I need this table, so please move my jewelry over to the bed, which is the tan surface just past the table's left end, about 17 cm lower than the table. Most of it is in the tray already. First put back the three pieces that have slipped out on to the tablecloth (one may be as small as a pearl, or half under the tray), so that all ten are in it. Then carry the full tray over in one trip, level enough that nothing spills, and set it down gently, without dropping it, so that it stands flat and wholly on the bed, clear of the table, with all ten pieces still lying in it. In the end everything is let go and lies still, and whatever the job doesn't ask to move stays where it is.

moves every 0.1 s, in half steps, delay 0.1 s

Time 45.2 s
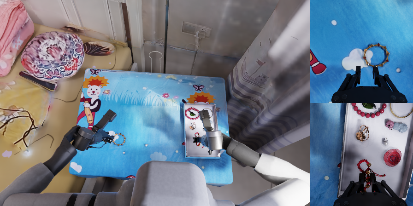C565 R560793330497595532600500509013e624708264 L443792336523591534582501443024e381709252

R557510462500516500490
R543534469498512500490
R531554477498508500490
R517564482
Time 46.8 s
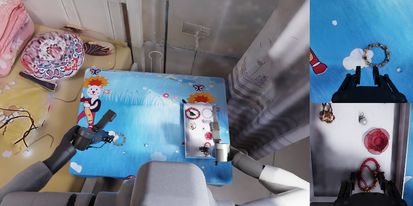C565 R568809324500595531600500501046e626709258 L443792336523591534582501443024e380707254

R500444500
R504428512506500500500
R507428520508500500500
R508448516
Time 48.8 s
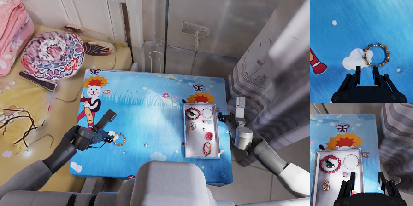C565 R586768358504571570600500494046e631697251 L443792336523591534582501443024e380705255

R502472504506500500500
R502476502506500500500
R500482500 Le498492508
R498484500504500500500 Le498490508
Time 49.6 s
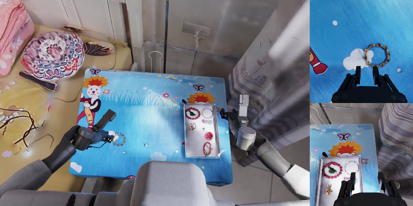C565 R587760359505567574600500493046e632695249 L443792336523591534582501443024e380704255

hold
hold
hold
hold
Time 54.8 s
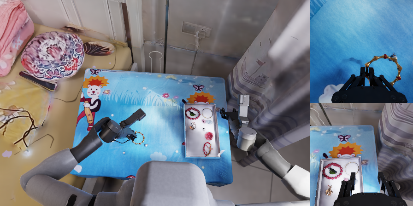C565 R587760359505567575600500494046e632694248 L477794339531592526564500423008e395723273

L572498494500516500492
L572498494500516500492e533502549
L572498494500516500492e532496553
L568496498502516500492
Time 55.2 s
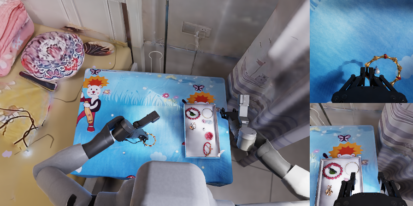C565 R587760359505567575600500494046e632694248 L494794338534591522554500416008e404726283

L572496496500518500493
L572498494500518500492
L572498496502516500493
L570500494500516500493e544486551
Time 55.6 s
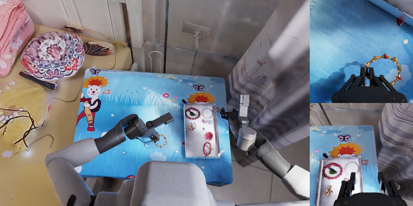C565 R587760359505567575600500494046e632694248 L509794336537591517543499410008e413726292

L570498494500516500493e546478555
L566496502504516502493
L570498496502516502493
L572498494500516500493
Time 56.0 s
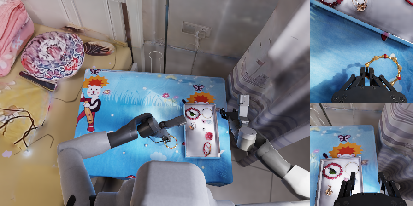C565 R587760359505567575600500494046e632694248 L522794335538591514534500406008e422724300

L570498496500516500493e557472546
L570498498502516500493e559466546
L568498500504516502493
L568498496500516502493
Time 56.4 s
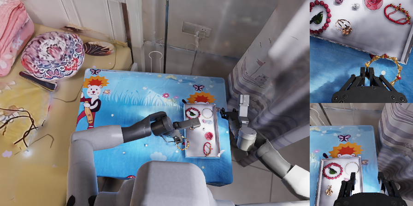C565 R587760359505567575600500494046e632694248 L537794333540591509523500403008e434720307

L568502496500516500493
L568508500502514500493
L552532498502512502493e562482514
L536552499502508502493e552492506
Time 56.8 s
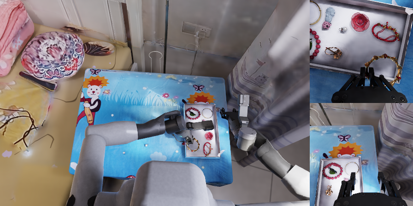C565 R587760359505567575600500494046e632694248 L551796332541591505512500401008e447718310

L512564502
L502564502
L496550498
L496532498
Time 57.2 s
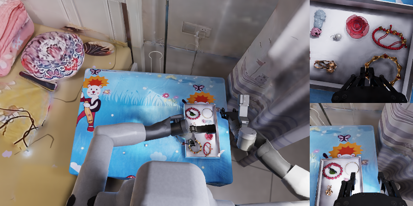C565 R587760359505567575600500494046e632694248 L552808333540591505511501401008e453718310

L500514498498500500514
L500506498498500500512
L500502498500500500508
L498500498
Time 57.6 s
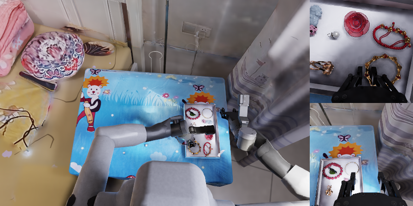C565 R587760359505567575600500494046e632694248 L552809333540591504511500401018e454719309

hold
hold
L498474500
L498444500
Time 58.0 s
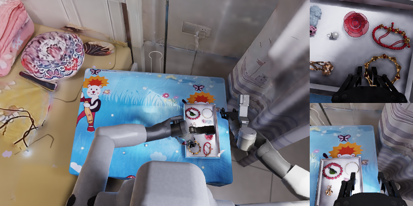C565 R587760359505567575600500494046e632694248 L552806332540592504511500401018e451718310

L490424504502498498511
L476424503502494498511
L458448499500490500507
L446468496500486500500
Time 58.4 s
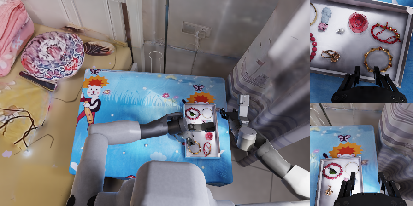C565 R587760359505567575600500494046e632694248 L545794332539592507517501401029e443718310

L436486492498484500500
L436494488498484500500
L434498490498484502500e440502484
L436498488498484502500e440494486
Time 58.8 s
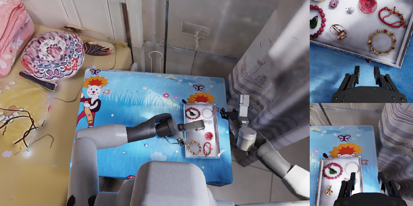C565 R587760359505567575600500494046e632694248 L533793330537592510527499404029e432720307

L432498496500484502500
L434498492498484500500
L432498492500484502500
L434498490500484502500e442480484
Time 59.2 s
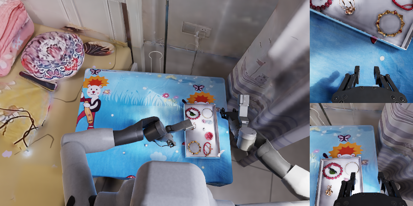C565 R587760359505567575600500494046e632694248 L518793329534593515540500408029e418719302

L434498488498484500500e444470488
L428498498500486502500
L432498494500484502500
L434498492500484502500
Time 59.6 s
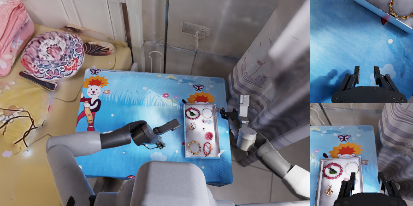C565 R587760359505567575600500494046e632694248 L505793328531593518549500413029e409716298

L440498490500486502500e455474479
L448498494500486502500e462472485
L458498497500490502500
L476498499
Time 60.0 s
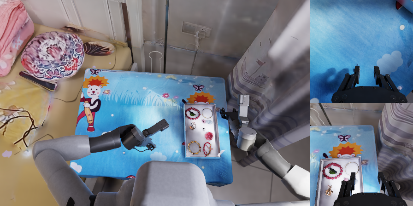C565 R587760359504567575600500494046e632694248 L495793327528594520557500418029e401712293

L482498497500496500500
L480498495500494500500
L478500497
L484498500500496500500e488482500
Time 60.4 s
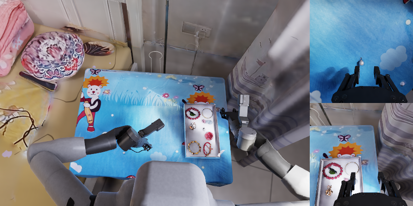C565 R587760359504567575600500494046e632694248 L491793326527594521560500420029e398710291

L486498500e490480502
L484498500500496500500
L484498500
L486498500500496500500
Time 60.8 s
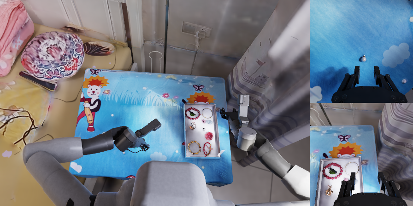C565 R587760359504567575600500494046e632694248 L487793326527594521562500422029e396708290

L494498500
hold
hold
hold
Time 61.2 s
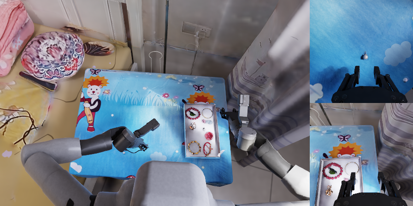C565 R587760359504567575600500494046e632694248 L487793326527594521563500422029e396708290

L502520500
L504544502
L504560502
L504560502500502502500
L504550502
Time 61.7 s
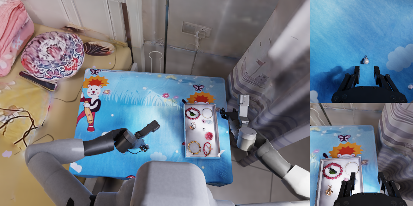C565 R587760359504567575600500494046e632694248 L488802327527594522563501422029e398711290

L504542500
L504532502
L502524500
L504516500
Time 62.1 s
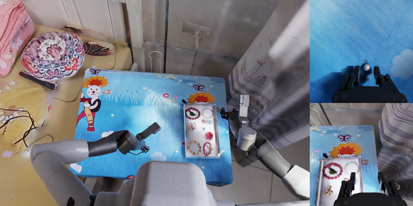C565 R587760359504567575600500494046e632694248 L488809327526594522563501422029e400714291

L504510500
L502508502
L502510502
L500508502500500500470
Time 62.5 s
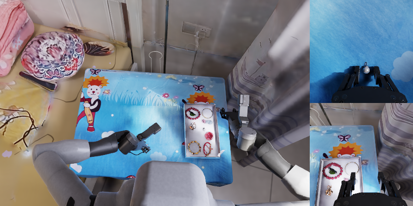C565 R587760359504567575600500494046e632694248 L489810328527594522562500422022e401715292

L498506498498500500471
L496504500500500502484
L496502500500500502490
L498502500500500500490
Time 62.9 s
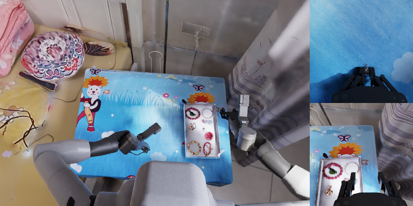C565 R587760359504567575600500494046e632694248 L489811328527594522562500422011e401715292

L498502500500500500490
L498484500
L498462500
L504438506
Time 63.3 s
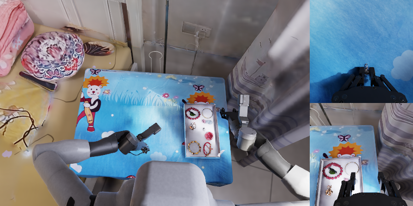C565 R587760359504567575600500494046e632694248 L488808327526594521563500422011e400714291

L508428508e486488494
L508430508e488490494
L508436506
L504460506
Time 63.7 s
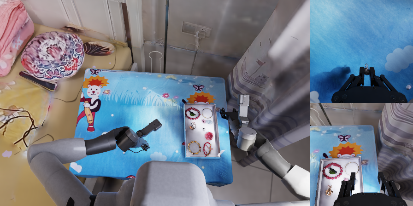C565 R587760359504567575600500494046e632694248 L489796327526594521563500422011e398712291

L506486508
L504500504
L504504504
L500500500
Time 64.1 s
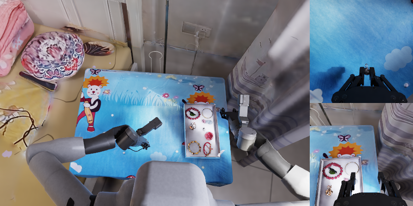C565 R587760359504567575600500494046e632694248 L489794328526594522563501422011e398711291

L500500500
hold
hold
hold
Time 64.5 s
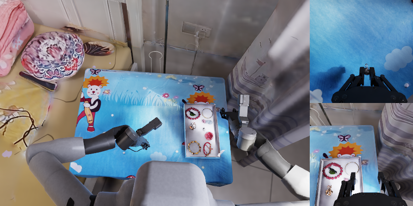C565 R587760359504567575600500494046e632694248 L490795328526594522563501422011e400712292

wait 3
L526498505500496500490
L552498510500492500490
L572496510500494500490
L572498512500492500490
L574498512500492498490
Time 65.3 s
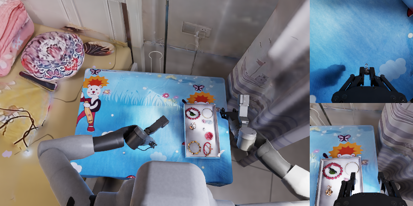C565 R587760359504567575600500494046e632694248 L501794330524594524567501426011e408716296

L574498512500492498490
L574498512500492498490
L574496512500492498490
L574496512500492500490
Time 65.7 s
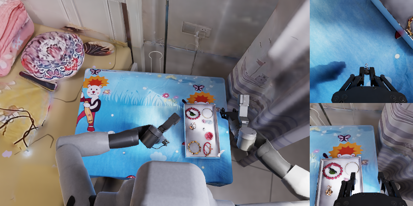C565 R587760359504567575600500494046e632694248 L515794333523594525572501431011e422722302

L574496512500492500490
L574496512500492500490
L572496512500490500490
L574496512500490498490
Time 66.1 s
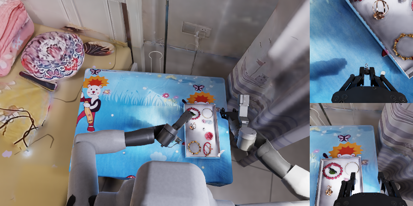C565 R587760359504567575600500494046e632694248 L529794335521594526577501436011e437724305

L574496514500492498490
L572496514500492500490
L572494514500490500490
L572500512500490500490e576482506
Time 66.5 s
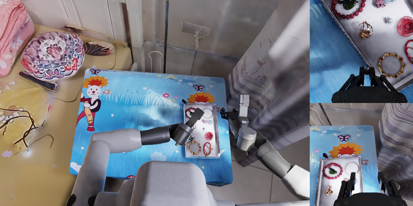C565 R587760359504567575600500494046e632694248 L544794338520594528581500441011e452725306

L570506512500492500490e576478504
L552528512502494500490
L538548509
L516562500
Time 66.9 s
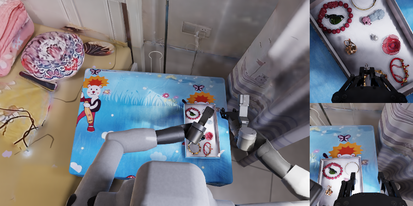C565 R587760359504567575600500494046e632694248 L555799340519594529583500445011e464723305

L504562498
L498546498
L498528498
L502512498500500500514
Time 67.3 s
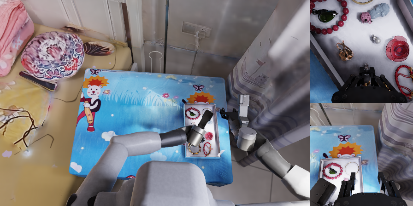C565 R587760359504567575600500494046e632694248 L555809340519594529584500445012e468725302

L502504496500500502512
L504498496500500500508
L506498496
L506498496
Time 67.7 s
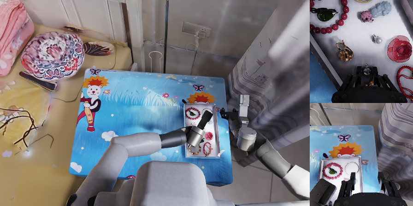C565 R587760359504567575600500494046e632694248 L555809340519594529584500445021e468726302

L506498496
L504472498
L502444500
L496424508502492498500
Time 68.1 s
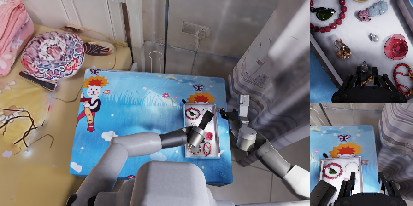C565 R587760359504567575600500494046e632694248 L556804339519594528584500445021e467725302

L486418514506484498500
L480446515510476496500
L473478517512470494500
L466500511510468496500
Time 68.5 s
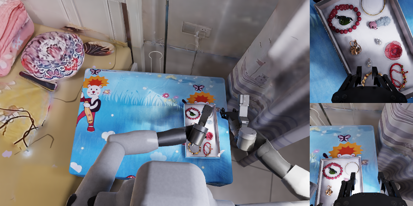C565 R587760359504567575600500494046e632694248 L552793342515591538592502460021e464725304

L468502511510468496500e488504500
L472502511510470496500e492498504
L472500513510476498500
L478500509508480498500
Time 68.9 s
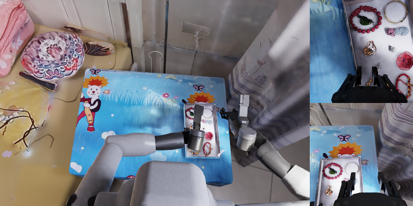C565 R587760359504567575600500494046e632694248 L546793345508588547598501482021e462726303

L486504504504490500500
L490504502502492500500e500486512
L486502506504488500500e501476520
L484496514508486500500
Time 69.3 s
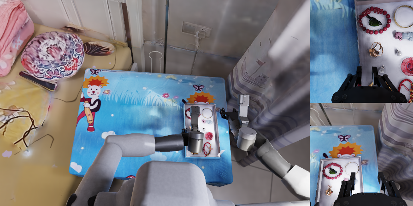C565 R587760359504567575600500494046e632694248 L543794345504587549600500491021e461725304

L484496512508486500500
L488496510506490500500
L494496508
L498498504
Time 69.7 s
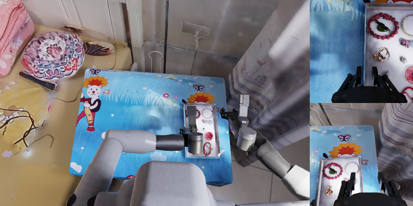C565 R587760359504567575600500494046e632694248 L541794346501585553600500498021e462721307

hold
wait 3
L498518506
L496536512
L492552508
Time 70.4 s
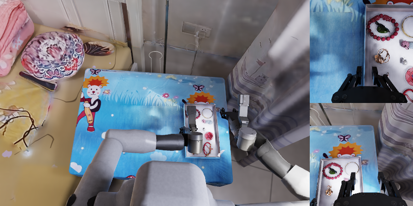C565 R587760359504567575600500494046e632694248 L541797348501585553600500498021e462722306

L496556502
L498550498
L498544498
L498530498
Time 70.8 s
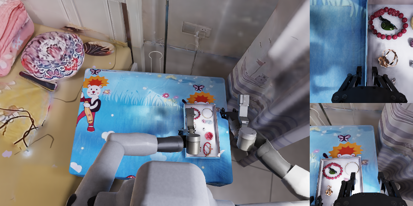C565 R587760359504567575600500494046e632694248 L541806349501585553600500498021e464725304

L496520498
L500510500502500500478
L498506498502500500478
L500502498500500500490
